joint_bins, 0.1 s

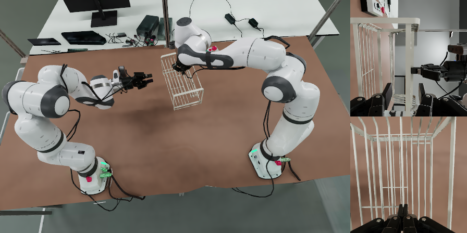R joints 32 20 15 -90 -5 108 37, 461 -63 290, 0 0 -100, 18 -98 0, 3. L joints -13 6 -10 -143 -116 107 62, 449 134 277, 18 -98 -2, 1 -2 100, 46. Camera -289 27 1229, 44 -2 -90, -8 -100 -2

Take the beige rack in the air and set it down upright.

128 129 128 129 128 128 128 0 128 129 128 128 126 127 129 134
